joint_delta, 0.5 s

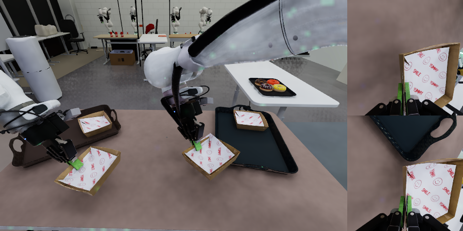R joints 20 26 22 -93 -9 83 97, 406 -112 90, -45 -35 -82, -65 -50 57, 7. L joints -32 -27 30 -158 -25 125 31, 325 276 87, -17 -53 -83, -26 -78 56, 7. Camera 12 -30 493, 82 0 -57, 0 -100 0

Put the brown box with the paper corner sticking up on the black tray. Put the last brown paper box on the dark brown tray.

R473496478500482501452501 L511592578600511437584501
